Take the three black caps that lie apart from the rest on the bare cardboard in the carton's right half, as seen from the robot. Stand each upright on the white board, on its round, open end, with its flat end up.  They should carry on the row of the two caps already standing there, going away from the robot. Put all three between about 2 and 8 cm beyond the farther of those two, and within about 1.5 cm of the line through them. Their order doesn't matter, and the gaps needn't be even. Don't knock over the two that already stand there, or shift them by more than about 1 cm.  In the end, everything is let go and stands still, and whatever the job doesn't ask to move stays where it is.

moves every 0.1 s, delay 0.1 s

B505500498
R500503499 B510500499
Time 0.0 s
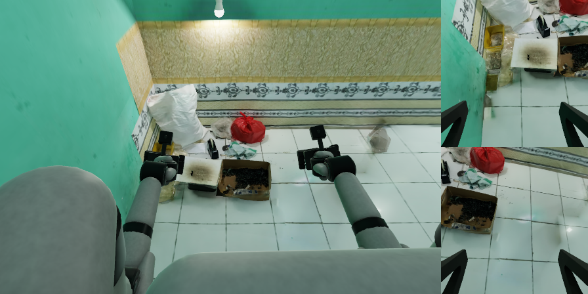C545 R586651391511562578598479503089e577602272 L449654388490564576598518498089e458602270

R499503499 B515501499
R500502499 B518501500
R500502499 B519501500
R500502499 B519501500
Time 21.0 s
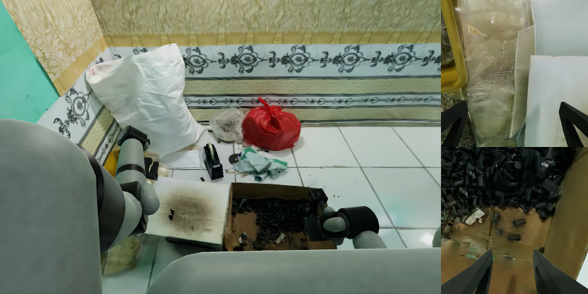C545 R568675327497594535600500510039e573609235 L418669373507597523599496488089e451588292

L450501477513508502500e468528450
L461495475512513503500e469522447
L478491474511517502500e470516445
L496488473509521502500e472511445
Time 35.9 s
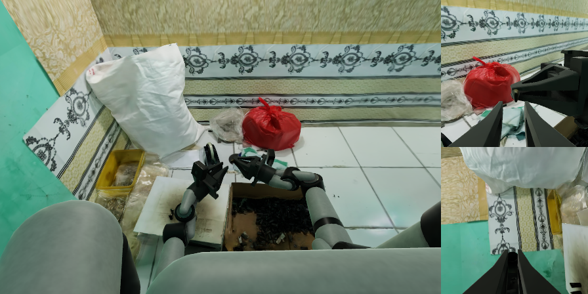C545 R505642376416497554491599492009e553605278 L499640367569488571572505431020e467613251

L504500501
L503500500
hold
hold
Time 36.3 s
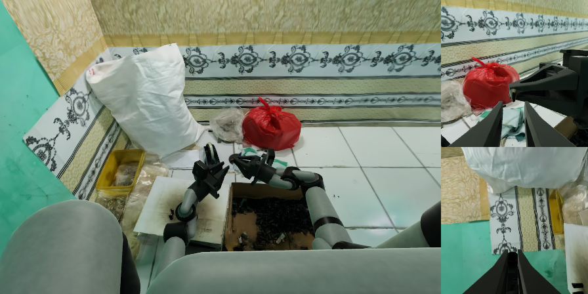C545 R505641376416496554490599492009e553604278 L500640367569488571572505431020e467613252

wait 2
L506501506
L512500512
L510498509
L505498507
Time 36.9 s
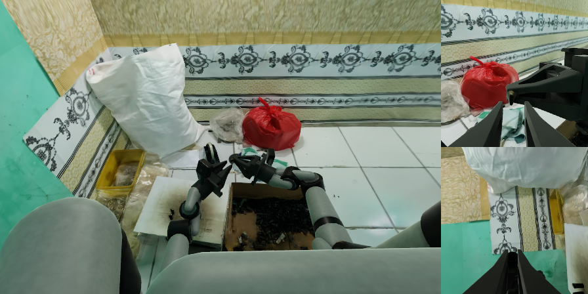C545 R505641376416496554490599492009e553604278 L503639370570487571572505430020e468613254

L504502506
L504503505
L503500505
L501500503
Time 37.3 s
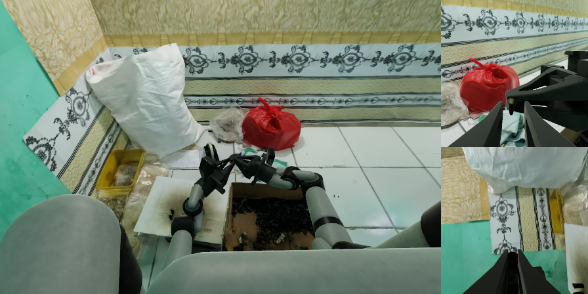C545 R505641376416496554490599492009e553604278 L505640372570487571572505430020e469612256

hold
L500501500501499500485
L500501500500499500485
L500502500500500500495
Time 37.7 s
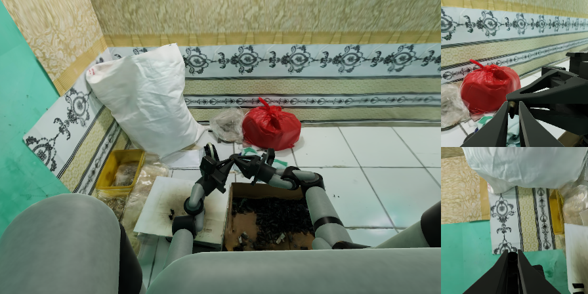C545 R505641376416496553490599492009e553604278 L504640373569487571572505431004e470612257

L500502499
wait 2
L500502499500500500507
hold
R500501500500500500519
R500501500500500500519
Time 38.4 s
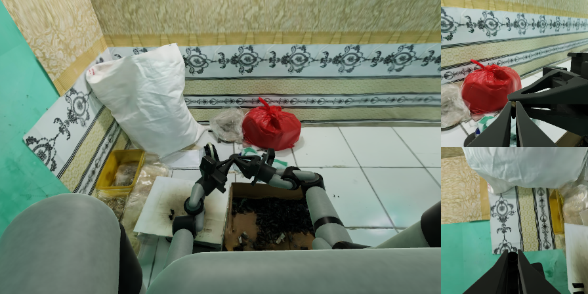C545 R505641376416496553490599492015e553604278 L505640373569487571572505431004e470612257

R500501500500500500513
hold
hold
hold
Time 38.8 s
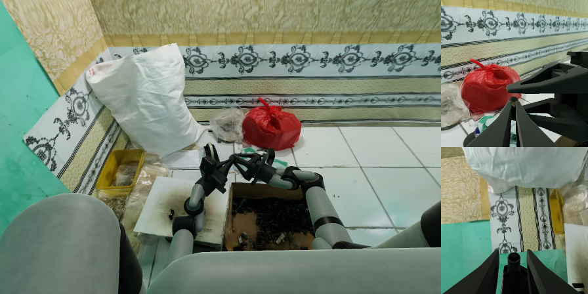C545 R505641376416496553490599492027e553604278 L505640372569487571572505431004e470612257

hold
R504501497 L497499497
R507502495 L495499495
R507502495 L494501494
R508505494 L493504493
R508504493 L493504493
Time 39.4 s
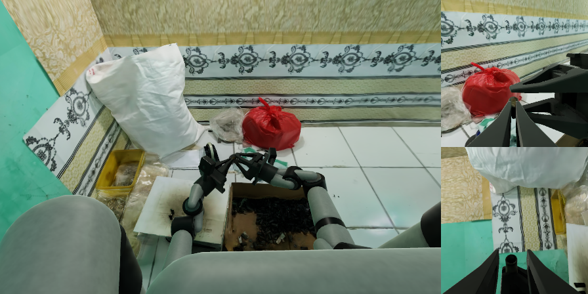C545 R507640375416495553489599493027e554605277 L504638371569486571572507431004e469612255

R508503494 L492503494
R507504495 L493503495
R504504496 L495504497
R502503497 L497504498
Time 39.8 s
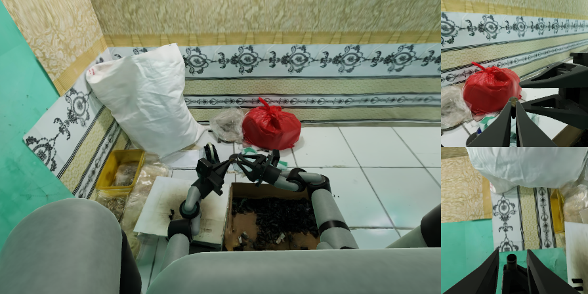C545 R509640374416495554489599493027e554605276 L502638369569486571572507431004e468613253

R501502498 L497503499
R501502498 L497503499
R501503498 L497503500
R500503498 L497503500
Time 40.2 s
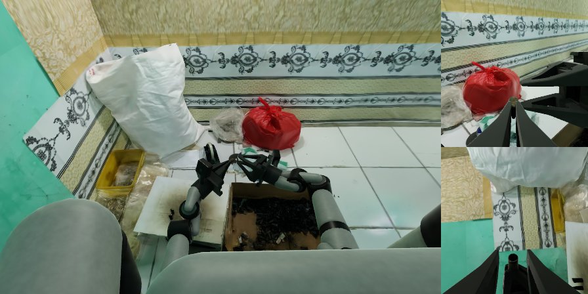C545 R509640373416495554489599493027e554606276 L502638369569486571572506431004e468613253

R500502499 L498503500
R500502499 L499502500
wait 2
R507508494503495494500 L489507499492498497500
R512514488506489490500 L478513498485496494500
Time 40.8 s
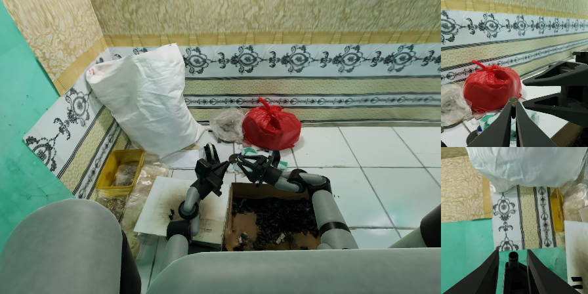C545 R510641372414496552491599493027e557605276 L500639369568488572573501432004e467613251

R518517487507486487500 L473515496483495496500
R519516489507487486500 L475516496482496498500
R519515489508487486500 L475514497482496500500
R517517488508487487500 L473514498482496502500
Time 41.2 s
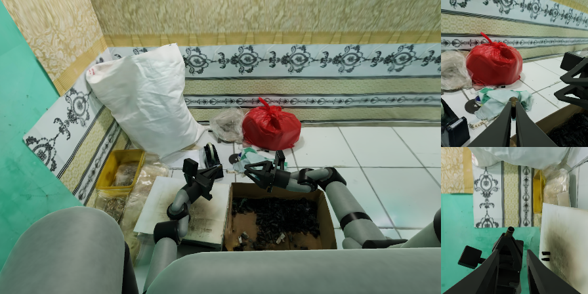C545 R516647366406507533509600503027e569600280 L489645367564505576576480438004e464613245

R518517488507487487500 L475513498482497504500
R518516488508486487500 L476513498482497506500
R518515488508486488500 L477511500484497508500
R518516488508486488500 L478510500484498509500
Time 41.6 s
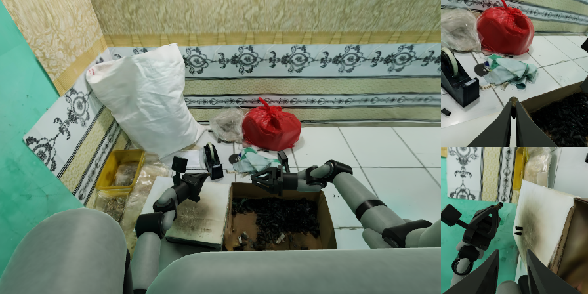C545 R522654360404521516524596517027e576594284 L480652365561530573579469447004e458612244

R518517487508486487500 L479508502485498511500
R518516487507487487500 L478506503486498512500
R517515487507486488500 L479507502486498512500
R517516487508486488500 L480507502486498513500
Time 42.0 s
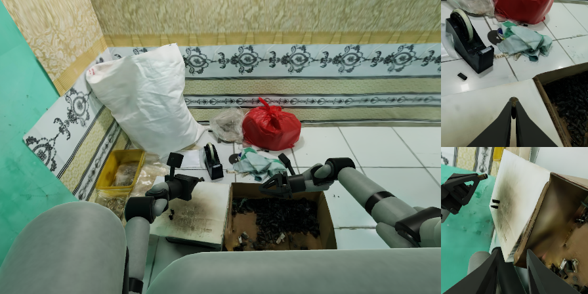C545 R529661354407538500536588532027e581589286 L472656364554555564584468456004e452610248

R516514488508486488500 L482506503487498514500
R518516486507486488500 L484505503487498514500
R517515486507485488500 L483505503487497514500
R517514488508485488500 L483506503488497515500
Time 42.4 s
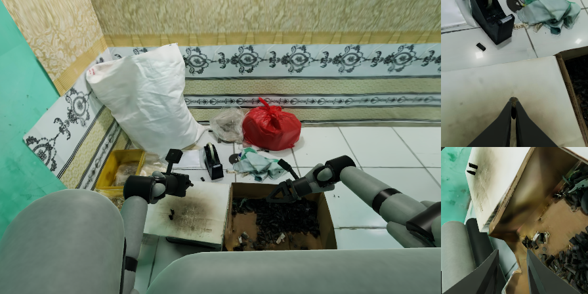C545 R536668348417554487543577547027e584586286 L466659363541576551590475465004e448608255

R516514488508485489500 L484507502488497515500
R517515487507485488500 L484506501488497515500
R517516486507485488500 L483505503488497516500
R517515488508485488500 L485504504489497516500
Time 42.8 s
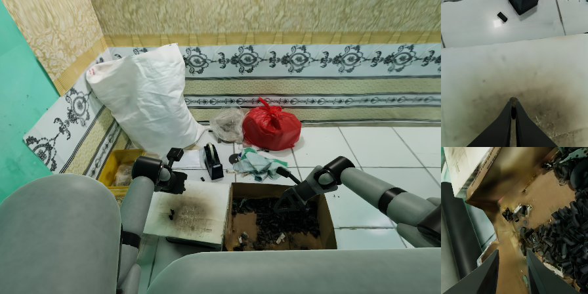C545 R542674342430568477542565563027e587584285 L459663361522591535595488472004e447604265

R518516488508486488500 L487503504489497515500
R518516487508486488500 L487503503489496515500
R518516487507485488500 L492513505495498510500
R518516487507485488500 L499523506500500504500
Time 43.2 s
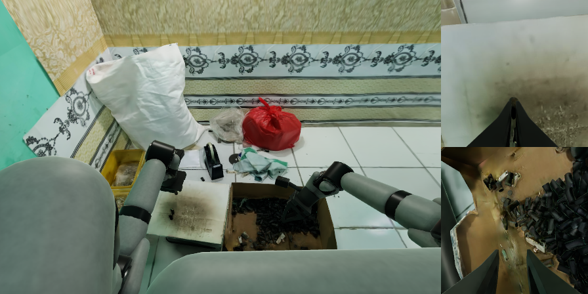C545 R549681336448581473539551577027e590582283 L454666362504597522598501478004e448601274

R517515489508485488500 L501519502
R517514489508485488500 L501507500
R517515488507486488500 L500499504
R517515488507486488500 L499498505
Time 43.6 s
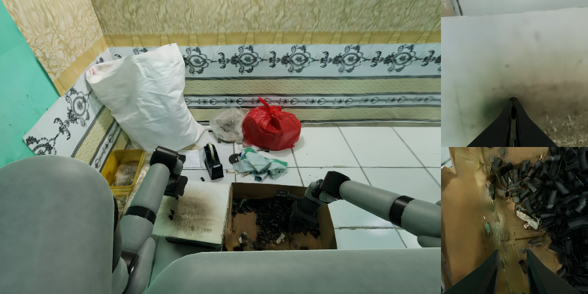C545 R556687331469591474530536588027e592581282 L454672360505598520598500478004e450601276

R517515488507485488500 L499498505
R517515488507485488500 L499498505
R515513490507486489500 L500498504
R513511491506488491500 L500499503
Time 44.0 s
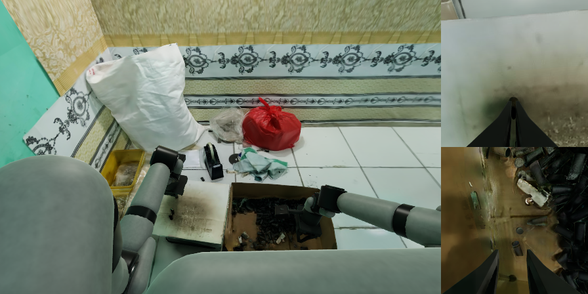C545 R563693326489597479516523596027e593581280 L454672361503598521598501478004e450601276

R510509493505490493500
R506510496502495496500
R502510497 Le495498501
R501510498 Le494498501
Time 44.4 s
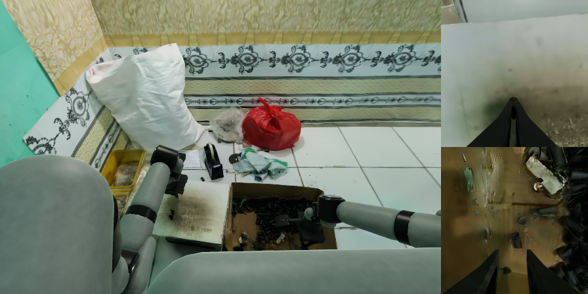C545 R567696324498598482511518598027e593581279 L455671362503597522597502478004e450600276

R497509499
R496509500 L497502498
R497509500 L500503498
R498508500 L500502498
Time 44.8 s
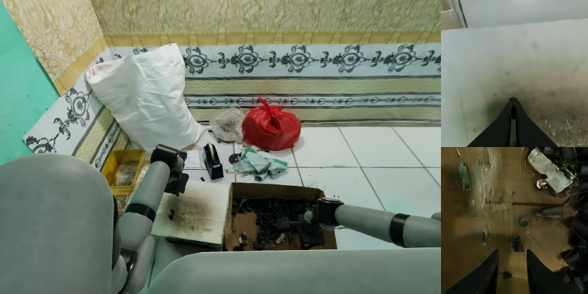C545 R567699324498598482511518598027e592583279 L455671362503597522597502477004e450600276

R497505500 L499502499
R498503501
R498502502
R498501501
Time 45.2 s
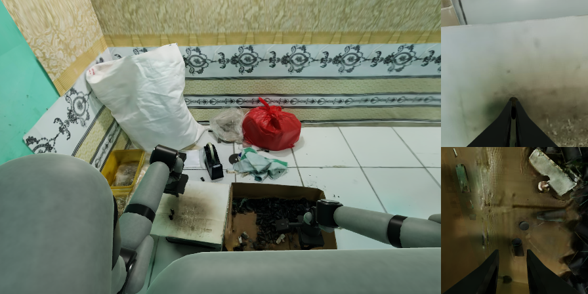C545 R567700324498598482511518598027e591583279 L455671362503597522597502478004e449600276

R498501501
R499502501
R498501501
hold
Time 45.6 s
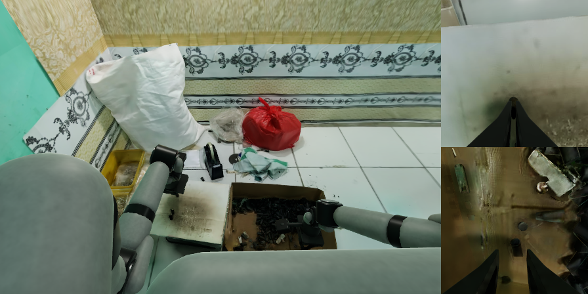C545 R566700324498598482510518598027e591584279 L455671362503597522597502478004e449600276

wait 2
R502504500 L500503500
R504506500501502500500 L500506501
R503507499 L500507501
R501506498 L501505502
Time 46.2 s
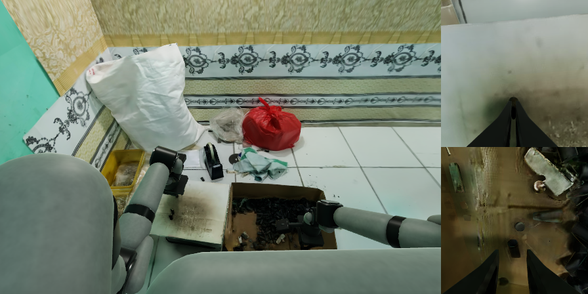C545 R567702324498599484511517598027e590584279 L454673361503598522597502478004e449600277

R499506498 L502503502
R499505500 L502504502
R500505500 L501504501
R500506499 L501504501
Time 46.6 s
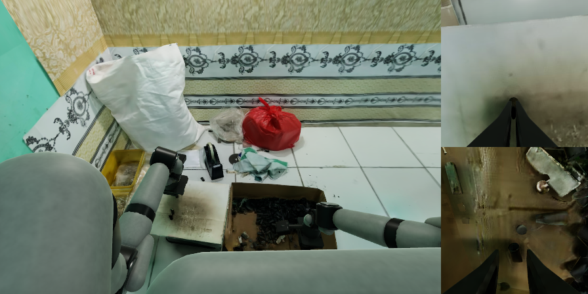C545 R567703324497599483511517598027e589586279 L454673363503597522597502477004e450599277

R500506499 L501503500
R499506499 L501503499
R500505500 L501503499
R500505500 L501503499
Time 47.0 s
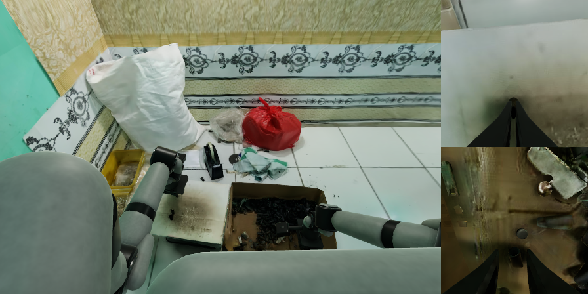C545 R567705323497599483511517598027e588587279 L454673363503597523597502477004e450599278

R500504500 L501503498
R500503500 L501503498
L501503498
L501503498
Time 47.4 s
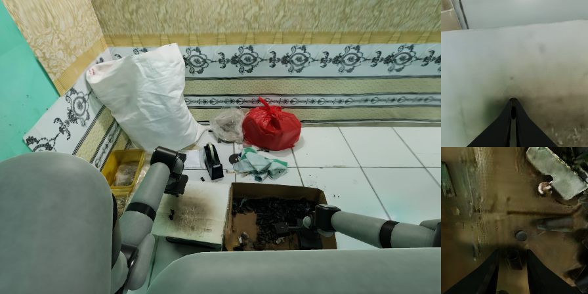C545 R567706323497599483511517598027e588587279 L454674363503597523597503477004e450599278

L501503498
L501502499
L501502499
L501503499
L501503499
L501502499
L501502499
L500502499
L501502499
R500502500500500500480 L501502498
R500502500500500500480 L501501499
R500501500500500500491 L501501499500500500524
L501501499500500500524
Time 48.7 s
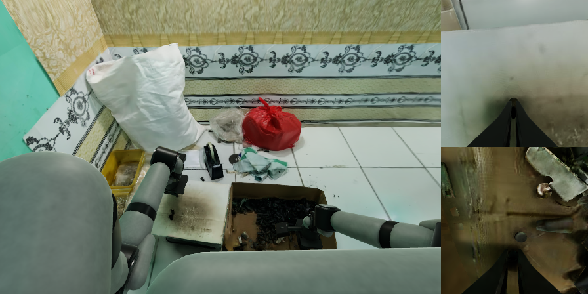C545 R567706323497599483511517598009e587587279 L454674363503597522597502478013e450600278

L500499500500500500514
L499496504
L499497503
L499497502
L499499502
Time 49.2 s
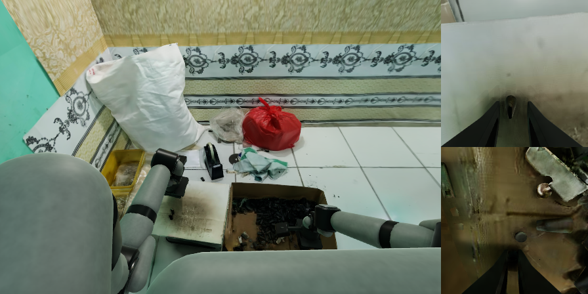C545 R567706323497599483511517598009e588587279 L454675362503598522597502478026e450600277

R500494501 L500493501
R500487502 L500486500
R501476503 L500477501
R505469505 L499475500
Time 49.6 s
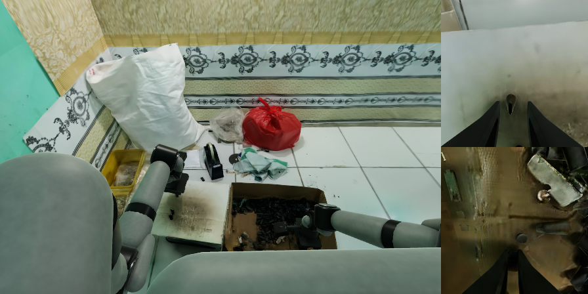C545 R565702324497599484510516598009e590585279 L454669363503597523597502478026e449600277

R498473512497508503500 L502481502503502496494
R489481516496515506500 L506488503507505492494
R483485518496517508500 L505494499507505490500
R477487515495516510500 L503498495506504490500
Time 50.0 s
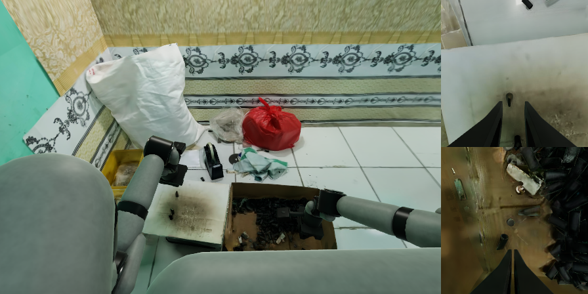C545 R563693330488598482524521595002e593581280 L456661365512595530596497473021e445599274

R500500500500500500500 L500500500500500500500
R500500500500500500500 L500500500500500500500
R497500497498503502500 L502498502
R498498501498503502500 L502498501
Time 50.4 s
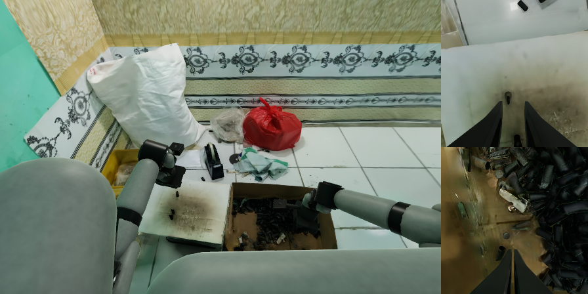C545 R560691332483597483528522594002e592582281 L457659366514593533596495471021e444600272

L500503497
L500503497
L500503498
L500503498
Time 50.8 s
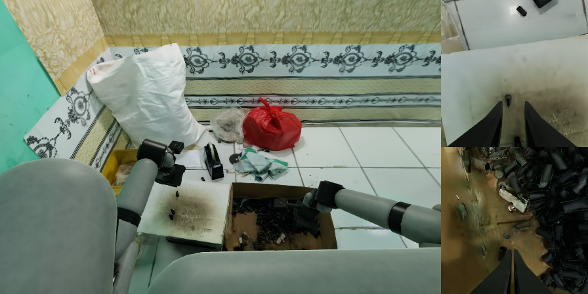C545 R560691332483597482528523593002e592582281 L456660365515593533596495472021e443600272

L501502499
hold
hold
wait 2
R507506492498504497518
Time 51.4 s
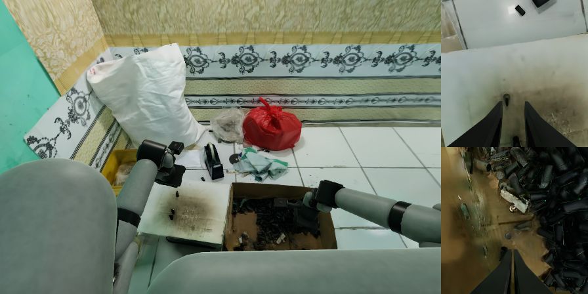C545 R560691332482597481528523593002e592582281 L456660365515593533596494472021e443600272

R514511484496508495518
R510509487498506497510
R508509487498505497500
R510509487497506497500
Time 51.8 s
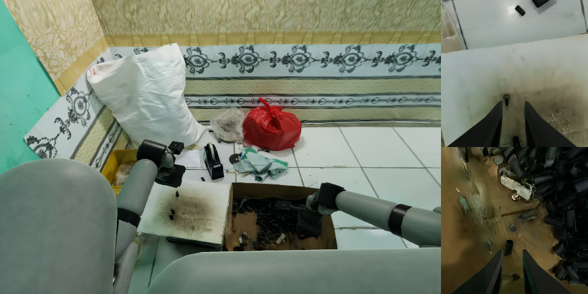C545 R564693328485597478538526589019e592583280 L456660365515593533596494472021e443600272

R510509488498505497500
R508507491499504497500
R503508493
R501509497
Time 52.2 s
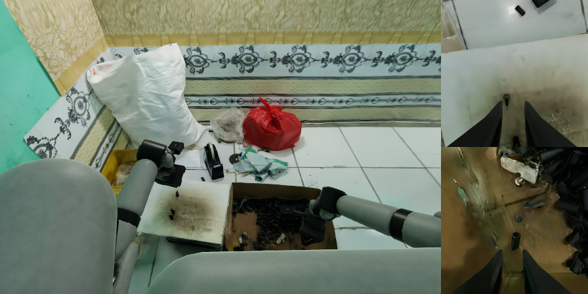C545 R567695324487596477544527586019e592584279 L456660365515593533596494472021e443600272

R500510498
R496510499
R495510500
R496509500
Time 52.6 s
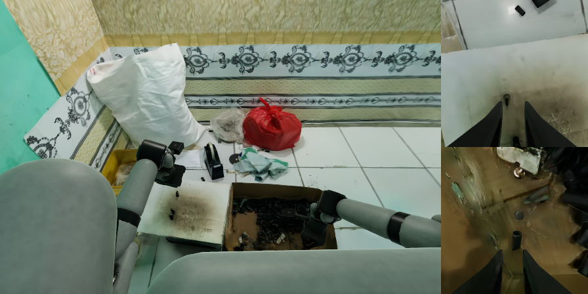C545 R568698323487596476546527585019e591585279 L456660365515593533596494472021e443600272

R497507500
R498504501
R498503502
R499502502
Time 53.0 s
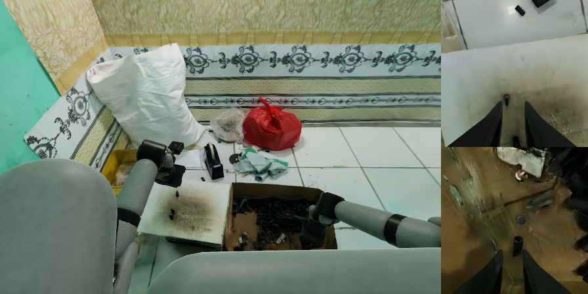C545 R568700322487596476546527585019e590586279 L456660365515593533596494472021e443600272

R499502502
R499502502
R499502501
R499501501
hold
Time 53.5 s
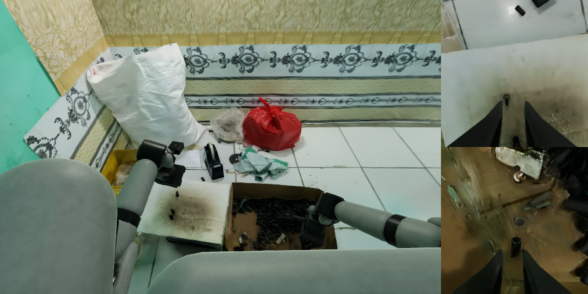C545 R567700323487596477545526585019e590586279 L456660365515593533596494472021e443600272

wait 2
R501504500
R502507500
R502507499
R499507497
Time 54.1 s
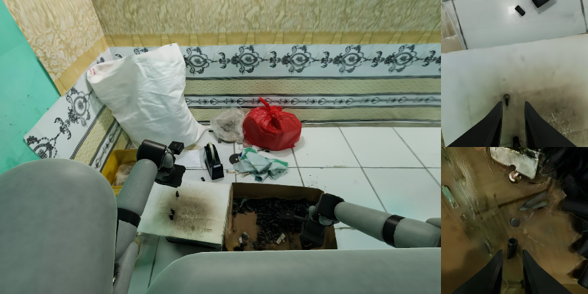C545 R568702323488597477545526586019e589587279 L456660365515593533596494472021e443600272

R498506498
R499506498
R500506498
R500505498
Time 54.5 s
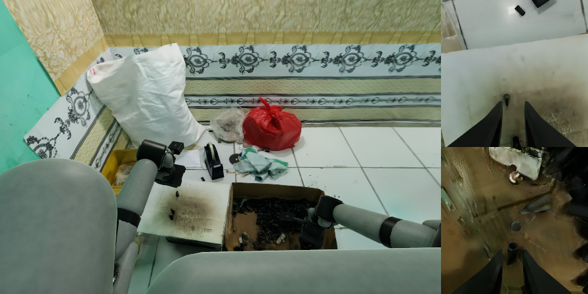C545 R568704323487597477545526586019e587588279 L456660365515593533596494472021e443600272

R499505498
R498506499
R499506499
R499506498
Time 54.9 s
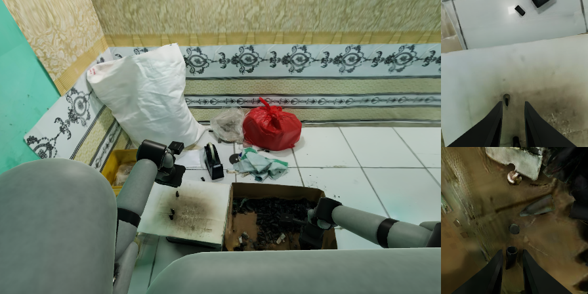C545 R568705322487597477545526586019e586589279 L456660365515593533596494472021e443600272

R499504499
R500502499
R500502499
R500502499
R500502499
R500502498
R500502498
R500502499
R500502499
R500502498
R500502499
R500502499
R500502499
R500503499499500500496
R500503499
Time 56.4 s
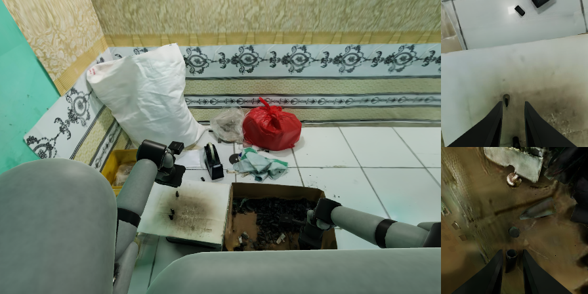C545 R567706323487596477545526585017e586589279 L457660365515593533596494471021e443600272

R500503498500500500494
R499504497
R499504497499500501495
R499504496
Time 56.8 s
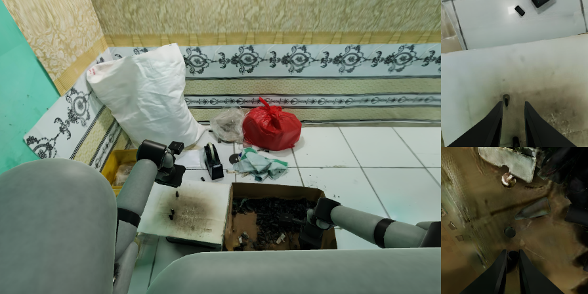C545 R568706323487596477545526585011e585589280 L456660365515593533596494472021e443600272

R499503496
R499503497
R499503497
R499503497
R499503497
R499503497
R499503497
R499503497
R499503497
R499503497
R499503497
R499503497
R499503497
R499503497
R499503497
R499503497
R499503497
R499503497
R500503498
R501502500
hold
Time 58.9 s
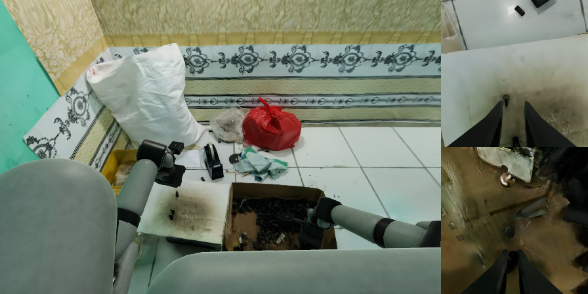C545 R568706323486596477545527585010e585589280 L457660365515593533596494471021e443600272

R500501499
R500500499
R501499500
R502498500
R500496501
R502497501
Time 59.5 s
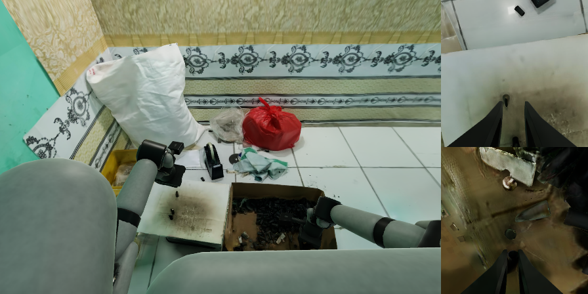C545 R567705324486596477543527586010e585589280 L456660365515593533596494472021e443600272

R504498499
R503499499
R502500499
hold
